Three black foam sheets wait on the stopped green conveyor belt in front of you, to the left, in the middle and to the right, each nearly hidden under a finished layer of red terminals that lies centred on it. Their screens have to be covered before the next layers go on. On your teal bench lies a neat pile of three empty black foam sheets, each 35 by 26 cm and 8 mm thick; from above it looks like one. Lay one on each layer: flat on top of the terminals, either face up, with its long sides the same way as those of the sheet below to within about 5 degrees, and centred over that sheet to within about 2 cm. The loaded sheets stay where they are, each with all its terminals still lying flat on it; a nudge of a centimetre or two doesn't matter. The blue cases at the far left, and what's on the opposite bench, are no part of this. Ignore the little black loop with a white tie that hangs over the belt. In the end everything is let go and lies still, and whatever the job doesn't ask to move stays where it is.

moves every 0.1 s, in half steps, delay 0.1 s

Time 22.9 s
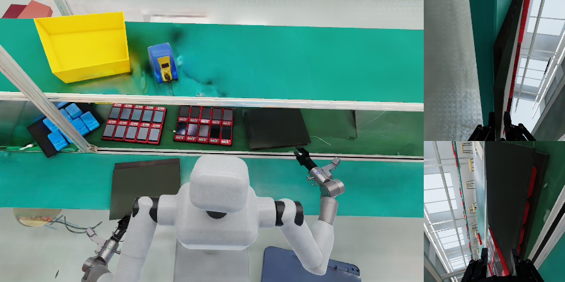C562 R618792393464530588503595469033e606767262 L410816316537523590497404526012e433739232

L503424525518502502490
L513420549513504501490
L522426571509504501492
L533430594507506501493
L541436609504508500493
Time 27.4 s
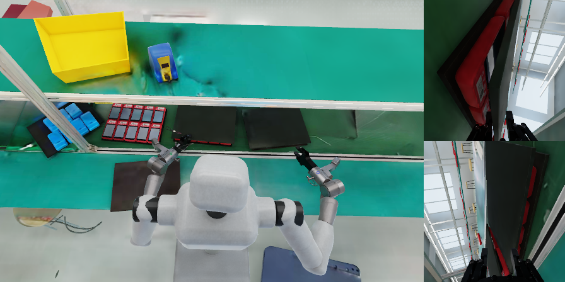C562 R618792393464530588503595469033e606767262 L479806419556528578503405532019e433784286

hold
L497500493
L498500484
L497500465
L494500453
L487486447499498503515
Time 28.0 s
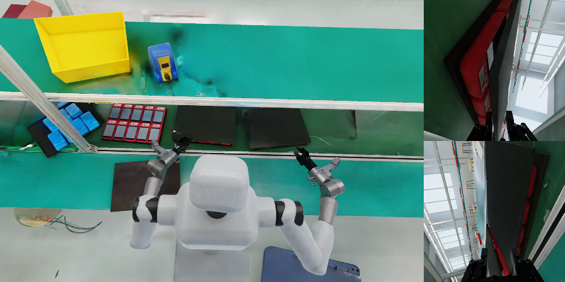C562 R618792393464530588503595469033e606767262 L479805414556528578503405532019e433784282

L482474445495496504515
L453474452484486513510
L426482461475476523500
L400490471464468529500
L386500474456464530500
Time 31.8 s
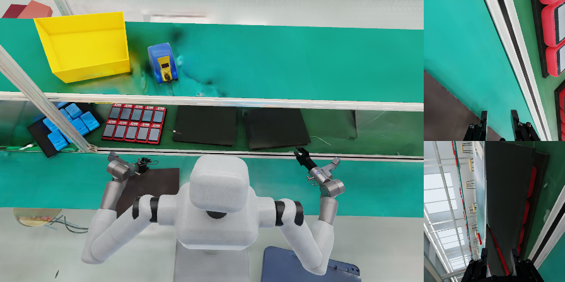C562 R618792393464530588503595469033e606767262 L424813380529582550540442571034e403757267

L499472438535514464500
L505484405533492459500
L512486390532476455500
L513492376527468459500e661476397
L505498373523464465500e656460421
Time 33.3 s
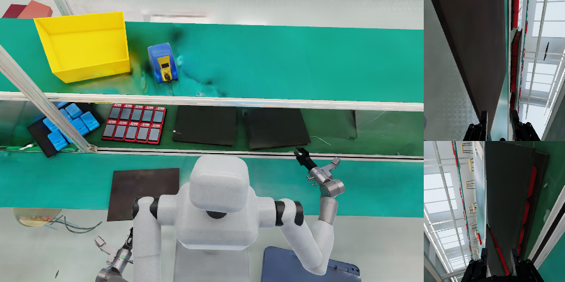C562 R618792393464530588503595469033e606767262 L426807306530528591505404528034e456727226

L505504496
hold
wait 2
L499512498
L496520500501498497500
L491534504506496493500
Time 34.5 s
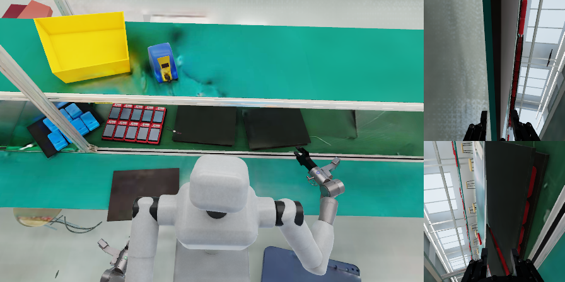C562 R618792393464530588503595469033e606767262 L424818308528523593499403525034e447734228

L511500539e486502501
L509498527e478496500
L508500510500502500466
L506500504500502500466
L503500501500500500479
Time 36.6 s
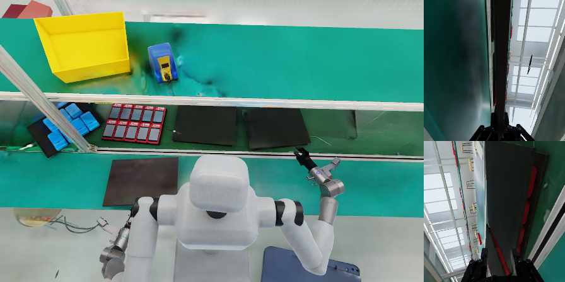C562 R618792393464530588503595469033e606767262 L424799331529517594498402518006e444731228

L475456622505508502494
L466474625505508502494
L460486628505508502494
L456492627505508502494e412580570
L454492628503508501494e412570582
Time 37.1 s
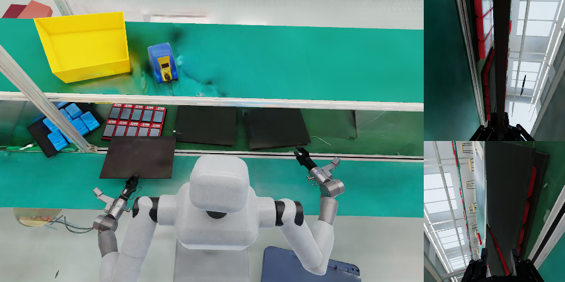C562 R618792393464530588503595469033e606767262 L416793361534517592500402518006e428745237

L455492630503506501494
L457490629504506500494
L458492627504506500494
L455494625503506501494
L457498618503506501494
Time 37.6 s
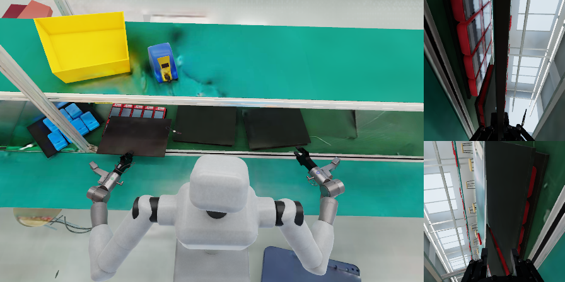C562 R618792393464530588503595469033e606767262 L406794392539517590501402518006e408758260

L458502611
L465506596
L471506585
L479504560
L484498541
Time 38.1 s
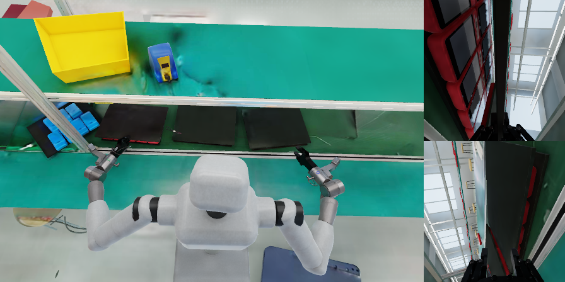C562 R618792393464530588503595469033e606767262 L397798415541517589502402518006e399763283

L491494521e503510525
L496490510e504508511
L495490504
L495492504
L497492503
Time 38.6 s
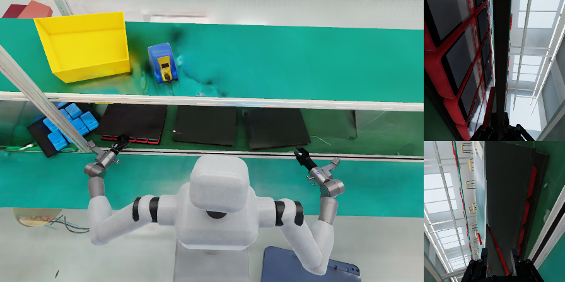C562 R618792393464530588503595469034e606767262 L396798419542517589502402518006e400764288

L497492503
L497492503
L499494503
hold
hold
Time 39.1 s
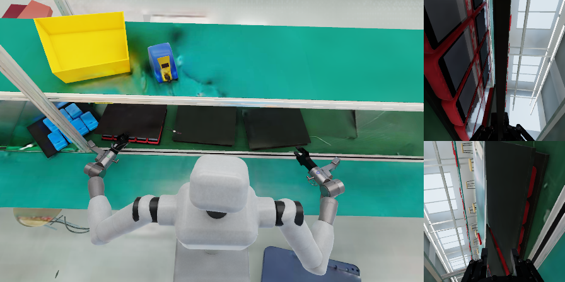C562 R618792393464530588503595469034e606767262 L396798419541516590502401517006e400764289

hold
L498504501
L498510501
L498524501494502500514
L498532501489502500505
L497534499482500503510
L499534496477500503505
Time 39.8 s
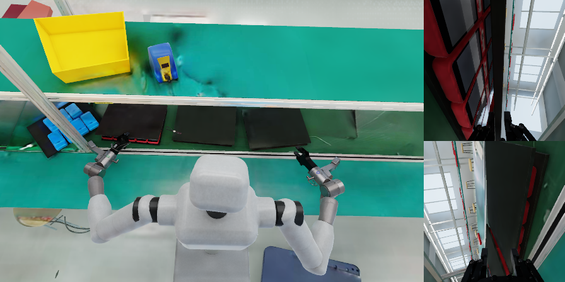C562 R618792393464530588503595469034e606767262 L395802420542520589501402522014e399764290

L501524497484500502500
L501518497488500503500
L504508499494502502500
L502502499e505506502
Le507508501
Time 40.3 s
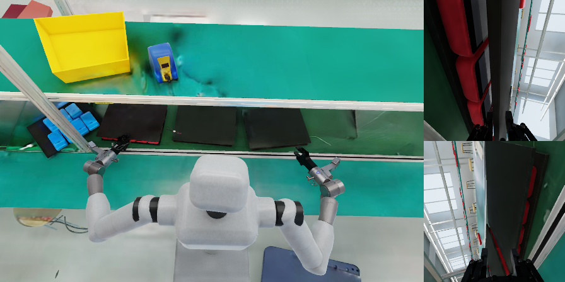C562 R618792393464530588503595469034e606767262 L395806419541530586503405532018e398763291

hold
L499504498
L501504497
L501504497
hold
hold
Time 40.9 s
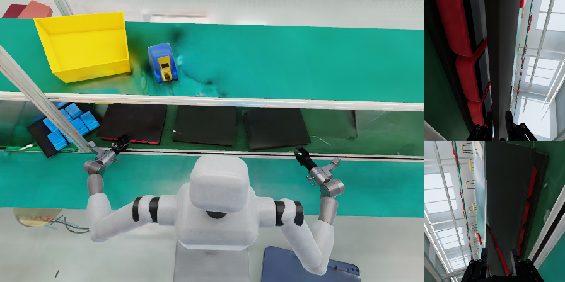C562 R618792393464530588503595469034e606767262 L395806419541530586503405532018e399764291

hold
L500500494
L499500487
L497498471
L496496458
L495484450500500500517e509496451
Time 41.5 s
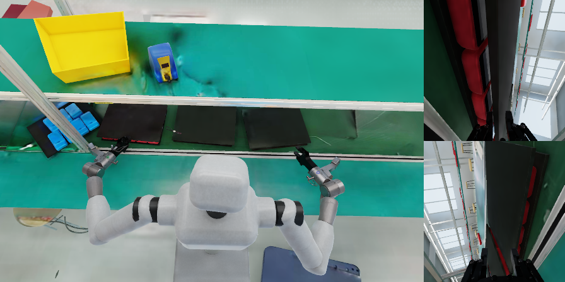C562 R618792393464530588503595469034e606767262 L395806415541530586503405532018e399763287

L496470448499500498517e509492447
L496450446502498499510
L496442441
L496444441
L497446443
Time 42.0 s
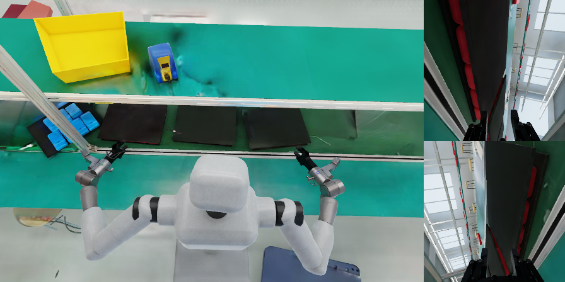C562 R618792393464530588503595469034e606767262 L394795402541529586502405531034e400759274

L498462458
L499476470
L500490485
L500496496
hold
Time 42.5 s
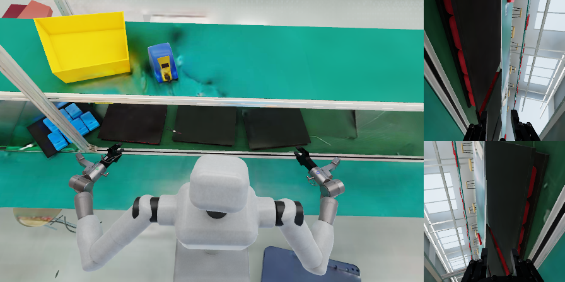C562 R618792393464530588503595469034e606767262 L393788394541530586503405532034e401755265

hold
hold
hold
hold
hold
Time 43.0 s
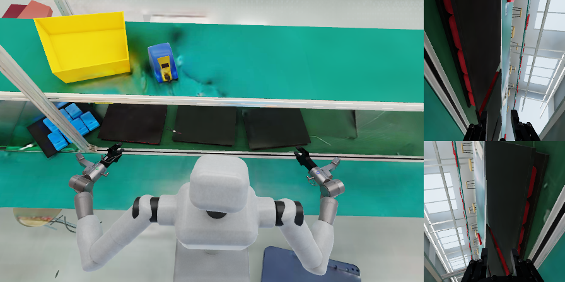C562 R618792393464530588503595469034e606767262 L393788394541530586503405532034e401755265

hold
hold
hold
hold
hold
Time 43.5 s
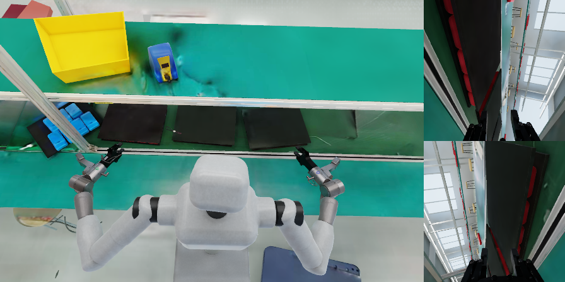C562 R618792393464530588503595469034e606767262 L393788394541530586503405531034e401755265

hold
hold
hold
hold
hold
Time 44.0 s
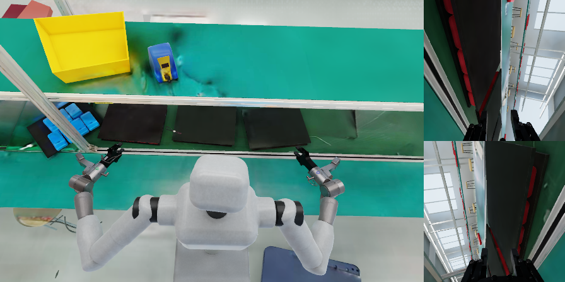C562 R618792393464530588503595469034e606767262 L393788394541530586503405531034e401755265

done
